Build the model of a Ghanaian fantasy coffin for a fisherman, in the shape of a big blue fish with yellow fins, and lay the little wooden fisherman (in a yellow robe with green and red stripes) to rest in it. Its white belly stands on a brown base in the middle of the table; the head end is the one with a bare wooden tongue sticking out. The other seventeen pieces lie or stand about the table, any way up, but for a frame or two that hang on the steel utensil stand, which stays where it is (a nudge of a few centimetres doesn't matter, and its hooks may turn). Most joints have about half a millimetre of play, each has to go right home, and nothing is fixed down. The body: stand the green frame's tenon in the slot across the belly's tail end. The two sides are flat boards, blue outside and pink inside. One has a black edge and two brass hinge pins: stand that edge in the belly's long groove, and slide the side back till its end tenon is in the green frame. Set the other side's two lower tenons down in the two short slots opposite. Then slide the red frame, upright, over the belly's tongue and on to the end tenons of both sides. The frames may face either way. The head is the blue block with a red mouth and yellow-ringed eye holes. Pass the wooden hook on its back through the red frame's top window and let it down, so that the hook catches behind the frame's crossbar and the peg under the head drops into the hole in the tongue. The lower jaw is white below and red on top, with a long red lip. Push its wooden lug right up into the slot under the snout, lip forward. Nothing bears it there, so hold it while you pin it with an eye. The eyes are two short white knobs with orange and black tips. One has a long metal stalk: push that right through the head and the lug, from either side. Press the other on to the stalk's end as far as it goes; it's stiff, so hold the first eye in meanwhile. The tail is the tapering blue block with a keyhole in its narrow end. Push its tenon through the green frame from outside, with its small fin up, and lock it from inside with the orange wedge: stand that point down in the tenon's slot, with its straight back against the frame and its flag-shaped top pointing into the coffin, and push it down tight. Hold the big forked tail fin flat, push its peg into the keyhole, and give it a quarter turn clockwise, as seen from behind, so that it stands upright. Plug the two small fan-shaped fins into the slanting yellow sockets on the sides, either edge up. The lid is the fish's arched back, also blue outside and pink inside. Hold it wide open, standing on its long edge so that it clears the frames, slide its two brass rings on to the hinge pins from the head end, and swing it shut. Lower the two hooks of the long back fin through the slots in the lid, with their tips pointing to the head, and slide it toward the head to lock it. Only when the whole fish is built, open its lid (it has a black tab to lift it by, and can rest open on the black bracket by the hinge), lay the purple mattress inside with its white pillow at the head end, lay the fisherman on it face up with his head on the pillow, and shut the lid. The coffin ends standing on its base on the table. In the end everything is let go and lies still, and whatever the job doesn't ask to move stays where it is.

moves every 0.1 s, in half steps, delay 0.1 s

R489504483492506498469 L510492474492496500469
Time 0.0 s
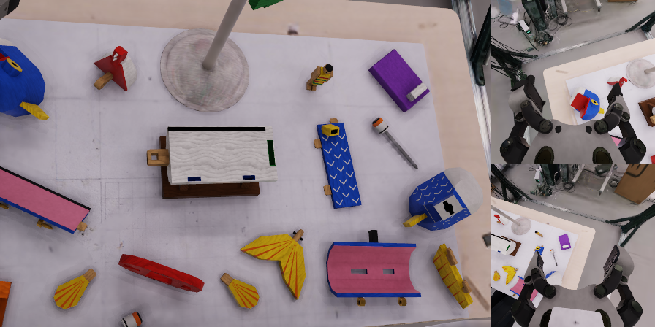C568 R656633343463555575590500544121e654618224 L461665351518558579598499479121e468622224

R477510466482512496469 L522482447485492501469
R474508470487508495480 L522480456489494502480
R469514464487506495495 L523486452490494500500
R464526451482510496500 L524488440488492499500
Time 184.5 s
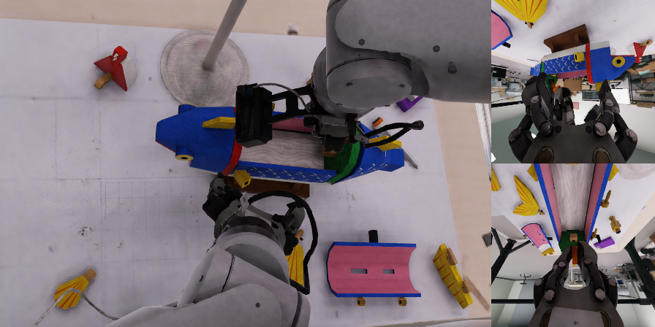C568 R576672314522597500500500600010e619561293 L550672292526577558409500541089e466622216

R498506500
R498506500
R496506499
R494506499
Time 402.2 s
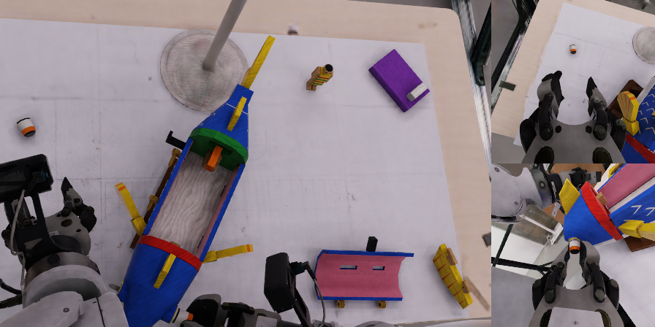C568 R530684254404517523528570565018e648622216 L487690294478564574594493534043e446610204

L478516565491486502500
L476520552492484500500
L482514535494490501500
L485514530496494501500
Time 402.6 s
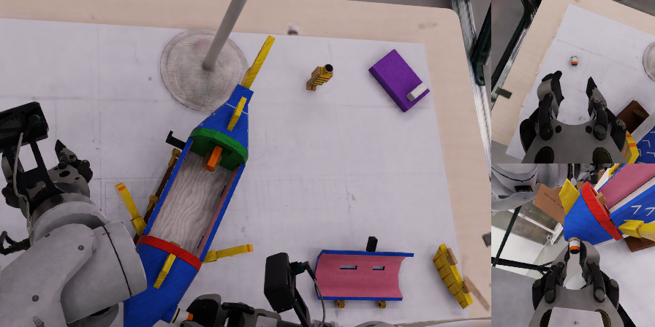C568 R530684254404517523528570565018e648622216 L484692307471569567590496544043e456617208

L487520524495496503500
L489518522497496503500e528516510
L494516517e530516503
L492516508496496499500
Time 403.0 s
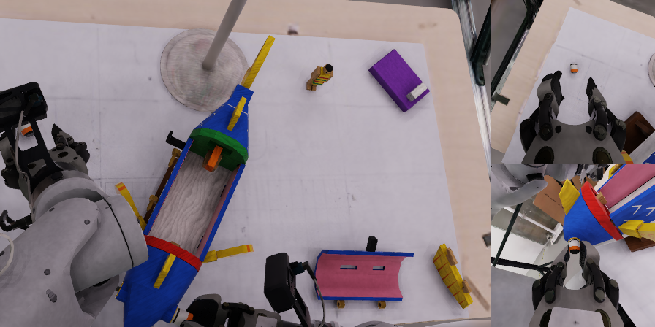C568 R530684254404517523528570565018e648622216 L482695313468569565589498546043e460619211

L490514506496496501500
L491510512
L494512511e524510501
L494512509498498502500e527512498
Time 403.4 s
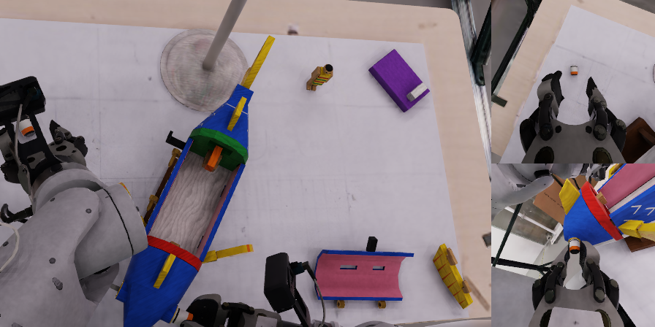C568 R530684254404517523528570565018e648622216 L481697315467570564588499547043e463621213

L494510501496496499500
L494506499
L496504499
L496504499
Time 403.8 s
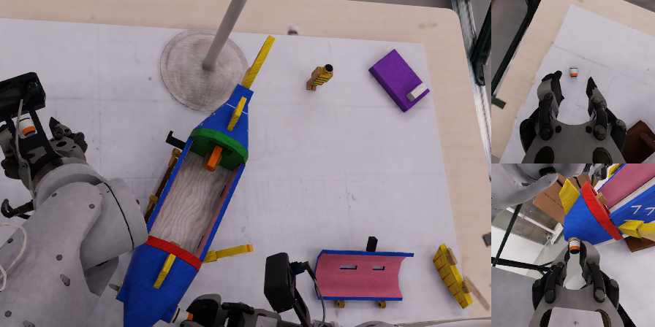C568 R530684254404517523528570565018e648622216 L481698316466570563588500548043e466622213

L496504499
L496502499
L496502499
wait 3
L495512505
L492524510
L491528512
L491528512e534512505
L494524511e534512503
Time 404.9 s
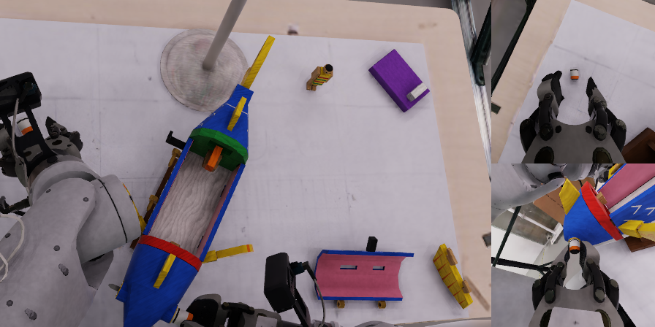C568 R530684254404517523528570565018e648622216 L479703318467570563588500547043e468623214

L493524505
L493520503
L497510505
L499508504
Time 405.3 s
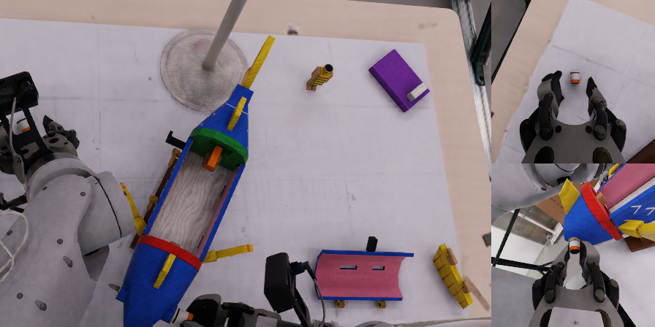C568 R530684254404517523528570565018e648622216 L478707320466571562588500548043e473624215

L499510506500498502500e522506503
L496512507e526506504
L497514505
L495510503
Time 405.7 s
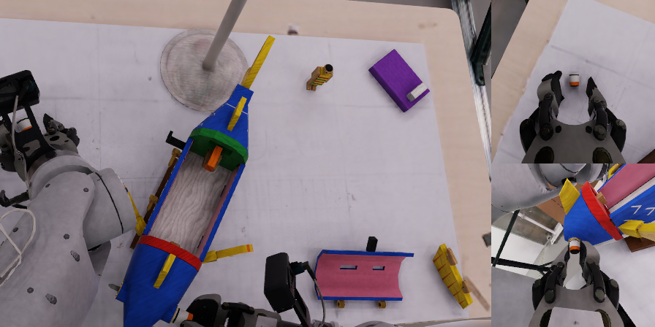C568 R530684254404517523528570565018e648622216 L478709321465570562588501548043e476625216

L498504502500500500460
L500502500500500500460
L500502498500500500470
L500500498500500500483
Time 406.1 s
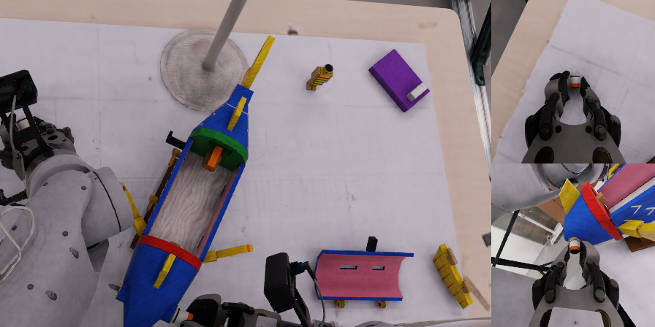C568 R530684254404517523528570565018e648622216 L477710321465570562588501548018e476625217

L500500498500500500483
L500502498500500500483
L500502498
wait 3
L502486498
L502472500
L500466500502502500490
L500468498502506500490
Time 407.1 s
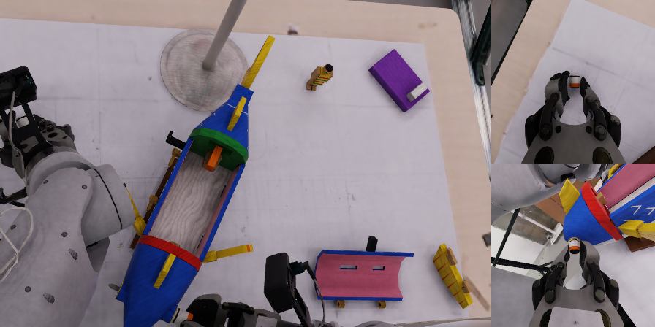C568 R530684254404517523528570565018e648622216 L477706321465570562587500549018e475625215

L504474491505516505490
L505476487508526510490e480494459
L509480477508532512490e476490452
L504480472508532512490
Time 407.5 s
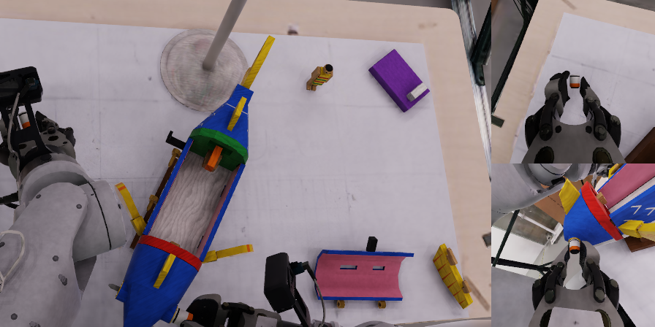C568 R530684254404517523528570565018e648622216 L479701320472566570593502536018e470623210

L504478474512534513490
L508480473512536513490
L509482469510536512490
L509482469510536512490
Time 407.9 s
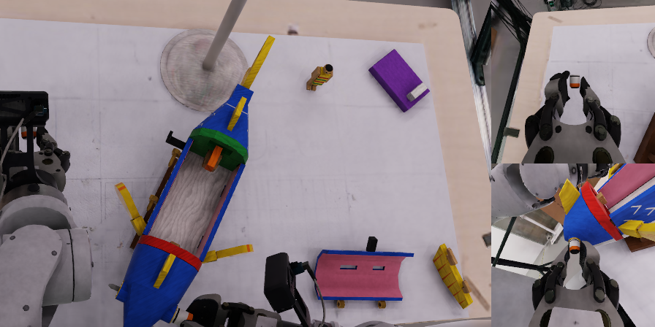C568 R530684254404517523528570565018e648622216 L480696315485558580599508512018e461619202

L509486469509536514490
L509486467509536514490
L509488467510536512490
L510488465510536512490
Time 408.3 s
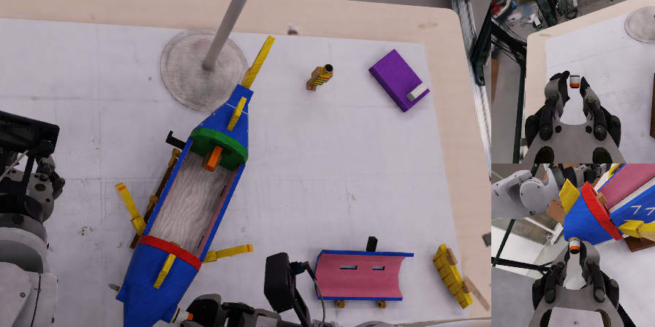C568 R530684254404517523528570565018e648622216 L482692310502551586598518487018e452613198

L508490465510536512490
L510490463510536512490
L508492463509534514490
L508496463509536514490
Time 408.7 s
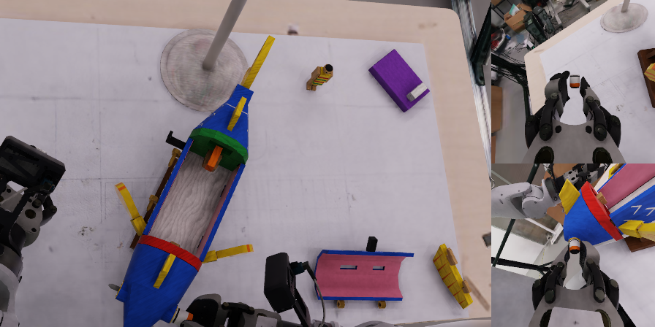C568 R530684254404517523528570565018e648622216 L484689303521545587589528465018e444606197

L510496463510536512490
L508496463510536512490
L510494463510536512490
L510496463509534514490
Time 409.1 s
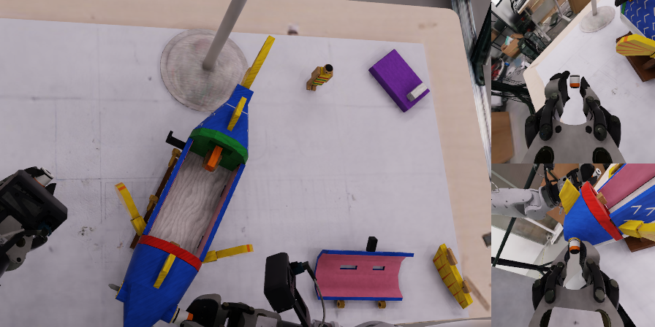C568 R530684254404517523528570565018e648622216 L487688296539541582574538445018e439601197

L512496464509536514490
L512496464510536512490
L510496465512534513490
L512496464512536513490
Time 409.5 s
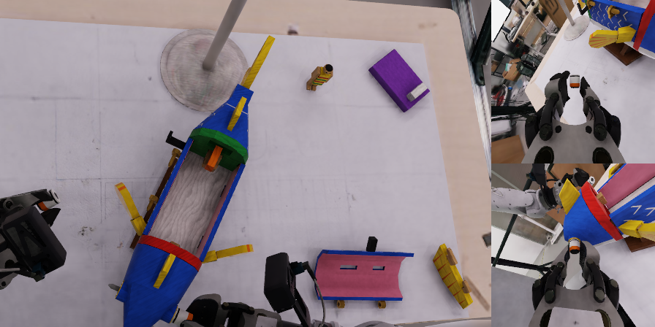C568 R530684254404517523528570565018e648622216 L489687289554539574557548433018e436598199

L514496464510536512490
L513496468510536512490
L516496467510536512490
L516496467512534513490
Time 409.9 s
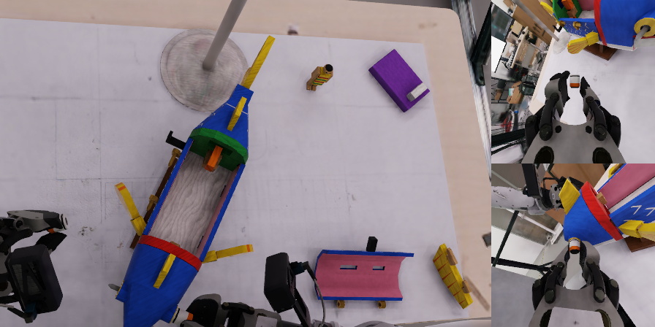C568 R530684254404517523528570565018e648622216 L492686282569539561534558425018e433595202

L518496467512536513490
L519496467512536513490
L519494469512534513490
L523494468510536510490
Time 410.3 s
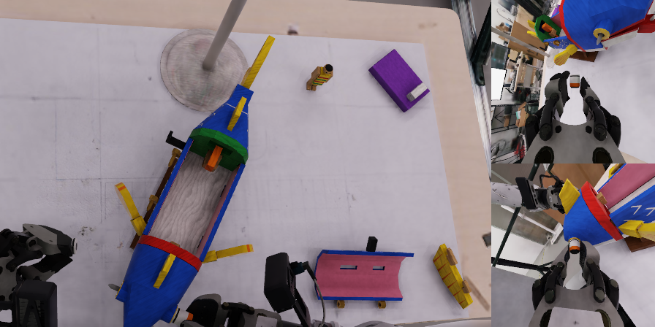C568 R530684254404517523528570565018e648622216 L496685274580542543505566425018e431592205

L525492471510536510490
L522492476510532510490
L514494485507520506490
L511496488505516505490
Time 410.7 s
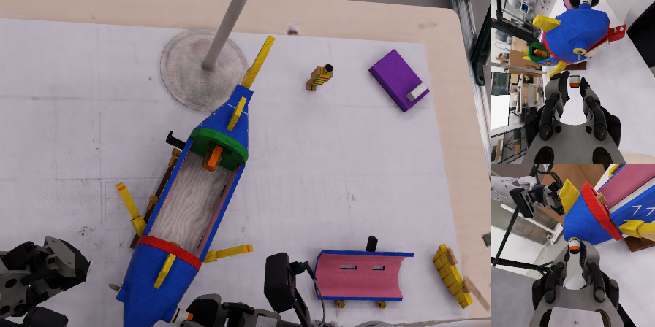C568 R530684254404517523528570565018e648622216 L500684268585546527484571431018e430591207

L514498485505518507490
L513494488505516505490
L512496492504508501490
L512498492
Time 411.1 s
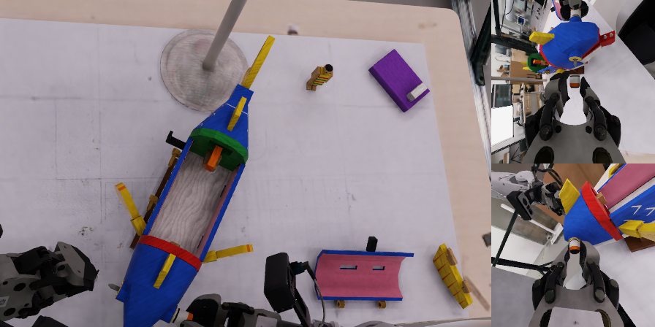C568 R530684254404517523528570565018e648622216 L503684266585548520474572436018e430590209

L516500491
L516500491
L512500492
L505500495
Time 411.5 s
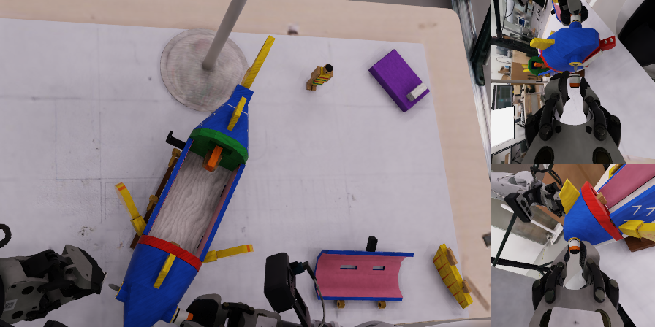C568 R530684254404517523528570565018e648622216 L505684265585548520474573436018e430590208

L503500497
hold
L501502496
hold
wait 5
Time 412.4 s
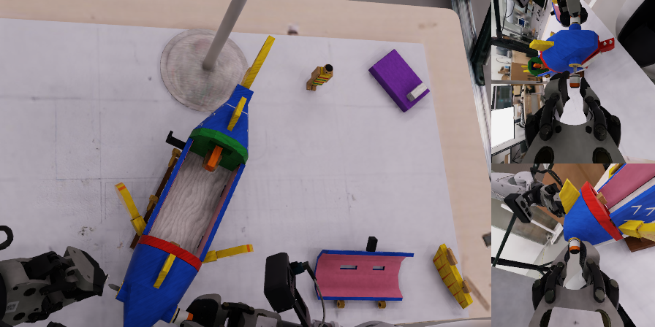C568 R530684254404517523528570565018e648622216 L505684265585548520474573436018e430590208

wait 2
L502500500498502500490
hold
L502498502498502502490
hold
L502496502
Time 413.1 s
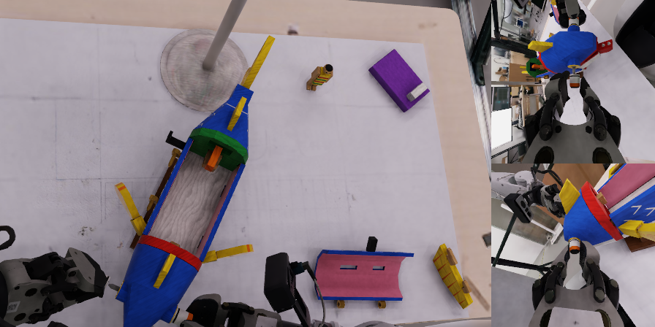C568 R530684254404517523528570565018e648622216 L506684264586549518473571435018e430591209

hold
L504500499
L507500497
L509498496
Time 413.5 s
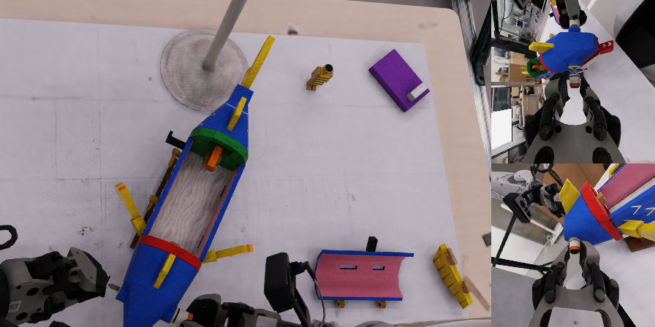C568 R530684254404517523528570565018e648622216 L506684264586549518473572436018e430591209

L511498494
R498500502 L511500494
R496500501 L511500494
L509498498
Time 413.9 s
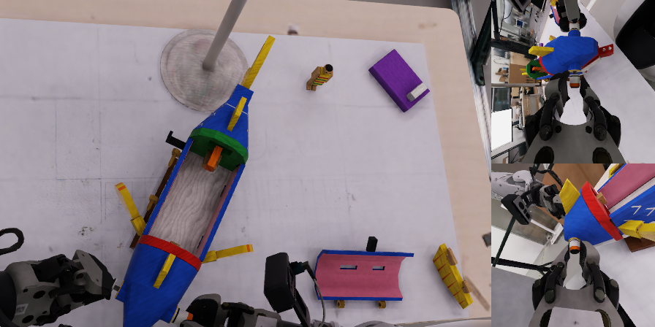C568 R530684254404517523528570565018e648622216 L508684263585549518472572436018e430591208

L507498497
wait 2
R500500502 L505500497
R498502502 L509500496
R496500501 L511498494
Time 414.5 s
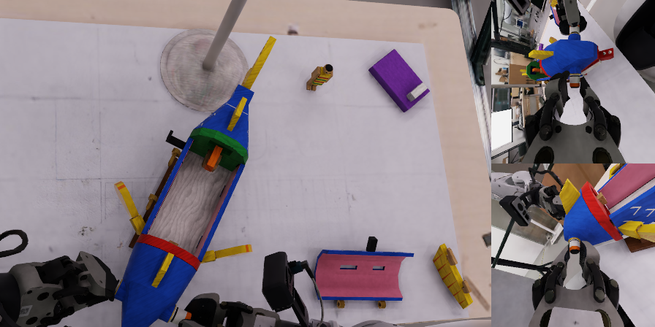C568 R530684254404517523528570565018e648622216 L509684263585549518472571436018e430591208

R495500503 L513498495
R491498504 L518498494
R489498506 L523496491
R490498506 L521496490
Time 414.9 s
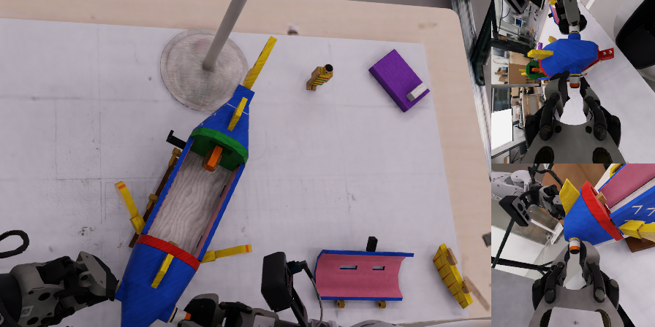C568 R529684254404517522528570565018e648622216 L509684263585550519472571436018e430591208

R492498507 L521496488497504495490
R497498503 L517494489497504495490
R504498501 L510494492497504495490
R506498499 L508496493
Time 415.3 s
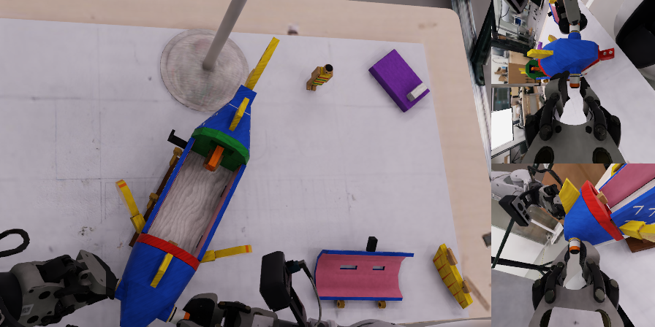C568 R529684254404517522528570565018e647623216 L508684264584550519472571436018e430591208

R504498499 L510496492
L508496492
L508496493
L508496493
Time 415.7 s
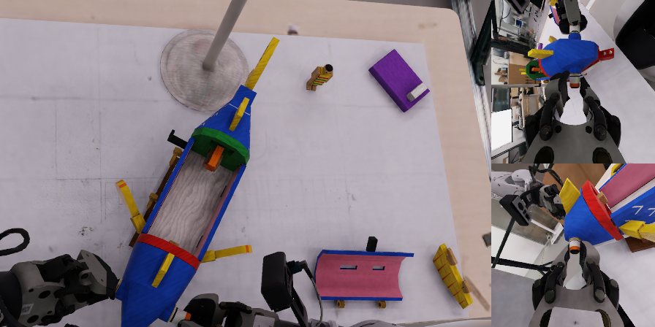C568 R529684254404517523528570565018e648622216 L509684263585549518472571436018e430591208

L508496493
L508496493
L508496493
L508498493
L505498495
L505498495
L505498495
L505498495
L505498495
L505498495
L505498495
L505498495
L505498495
L505498495
R500500502500500500516 L505498495500500498516
R500500500500500500516 L505498495500500498516
R500500500500500500513 L505498497500500500513
R501502496 L494502509
R501502496 L492504508
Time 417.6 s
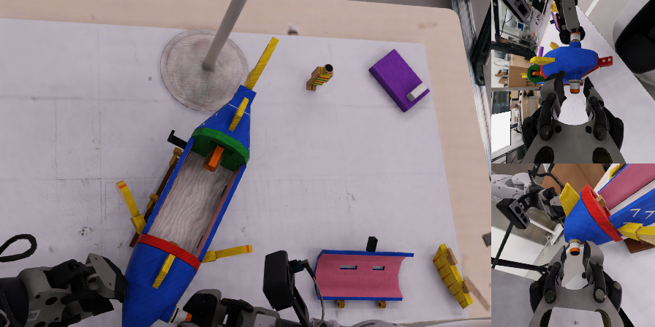C568 R530683254404517523528570565033e648622216 L511683261586548516473571435033e430591208

R501504496 L490504508
R501504496 L490504508
R514502493 L476498507
R529500490 L464490504
R538500486 L458486503
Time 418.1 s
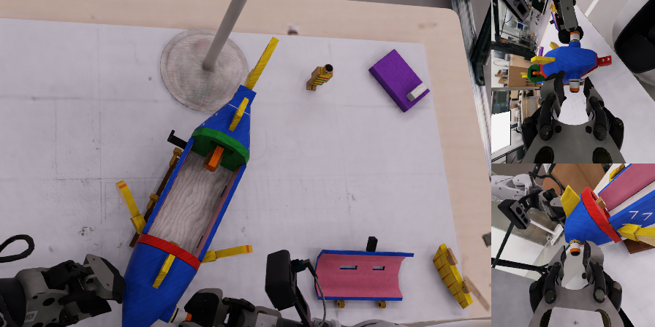C568 R531683254404516524528570566033e649622216 L510683261586548516472571435033e430590208

R538500484 L460484504
R538498484 L460484504
R538500484 L460484504
R535502489493504496500 L456486521498492498540
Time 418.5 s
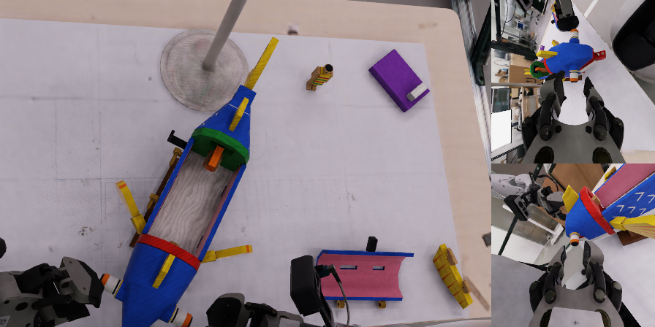C568 R537682253404516524528570566033e653619215 L504679260586548516472571435033e427585208

R532506495487510493500 L453486537495484495540
R529506496484514490500 L463496564493480494540
R529506496480514489500 L478504579493478494525
R528504494479514491500 L490506584493478492513
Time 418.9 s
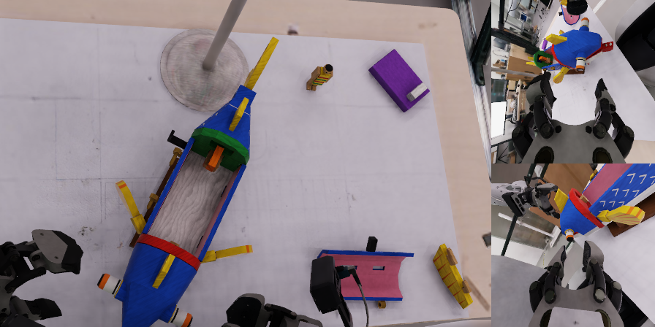C568 R544682254408523531537574556033e658615213 L498677266587544521483568429081e427585208

R527504498481514492500 L497512579493480492500
R527506498481512492500 L505520581495480493500
R527506500483512492500 L509522580495480493500
R519504496489508494500 L504516558497486497500
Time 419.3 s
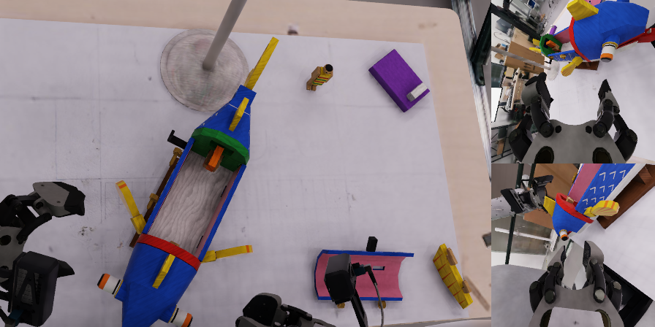C568 R549682256413532537547578541033e662611211 L500680280587540530497564423089e432594211

R521504496485510493500 L500524555497484497500
R530506503478516489500 L498538563493480494500
R526504502481514492500 L500534555493482494500
R528504502479514491500 L495514532498490498500
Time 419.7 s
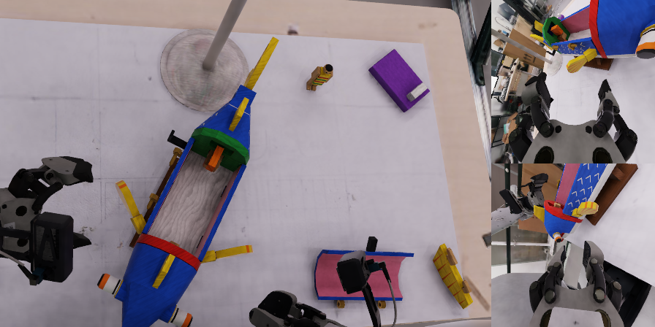C568 R554683257419542542555579526033e665608209 L502685290585537537508560420089e437601215

R536508506474520488500 L489504514
R539506511474522488500 L488502510
R537506510472522488500 L489500512
R538506513472522488500 L489500512
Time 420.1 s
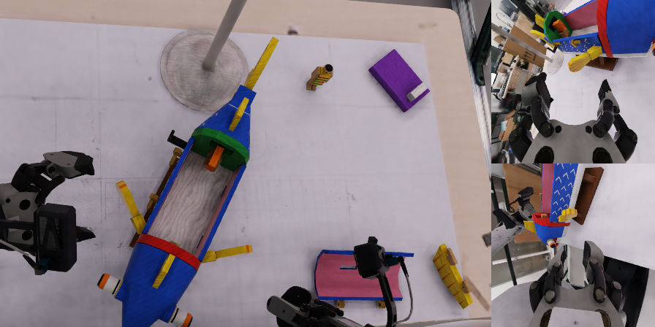C568 R561684260431556545564577503033e667605208 L503686291585536538511559420089e439603216

R536502514472524488500 L490500510
R535504516472524488500 L490500510
R533504518474522490500 L490502510
R533504519474524490500 L490502510
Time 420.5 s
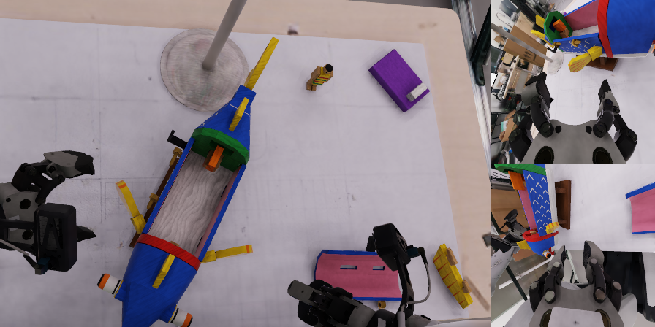C568 R570686264445571543569568475033e668604207 L503686292585536538511559420089e439603216

R533504519474524488500e485512484 L488502510
R530504521474524488500 L488502510
R530504521474524490500 L488500510
R530504523474524490500 L490500510
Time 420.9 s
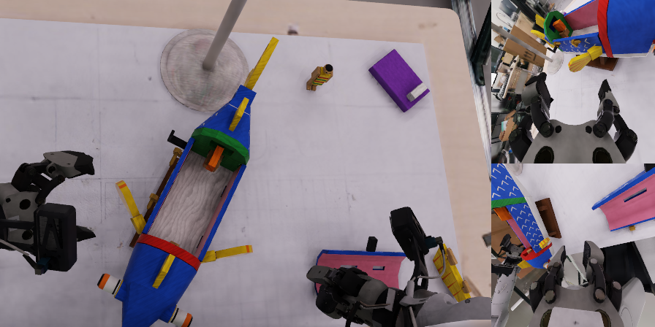C568 R577687268458583537569555453033e666606205 L503686292585536538511559420089e439603216

R528504529475526490500 L490500510
R526504530475526490500 L490502510
R527508526474526490500 L488502510
R532510530474522486500 L488502510
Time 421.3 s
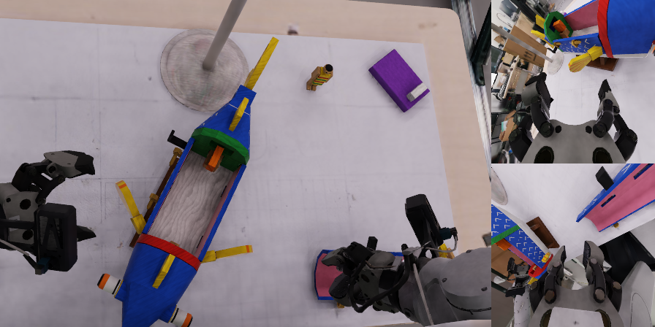C568 R583689272472593524559537428033e661611208 L503686292585536538511559420089e439603216

R541512529473522484500e524486614 L488502510
R544512532473524482500e509490598 L490500510
R542512534473524482500 L490500510
R534512532475524484500 L490500508
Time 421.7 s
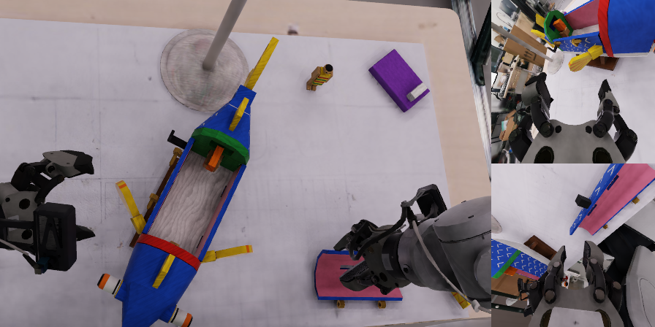C568 R590691276484598508548514414033e663611227 L503686292585536539511559420089e439603216

R528512529476524489500 L492500508
R525512524474524488500 L492500508
R527514524474526486500e485494566 L492500508
R523514524474526486500e488486573 L492500507
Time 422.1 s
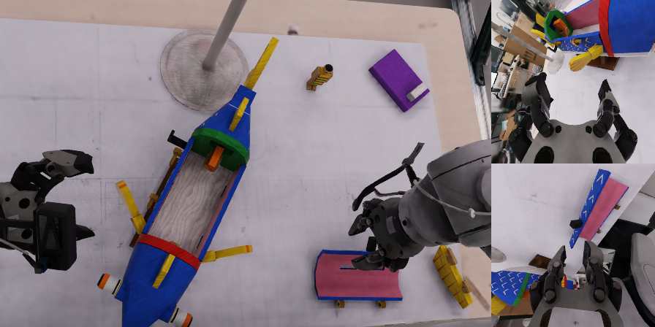C568 R596693280494599490532492406033e659612237 L502686292585536539511559420089e439603216

R529512525477522485500 L492500507
R520508519486514491500 L493500505
R512508511487512495500 L493500505
R513510505485514493500e496480544 L495500505
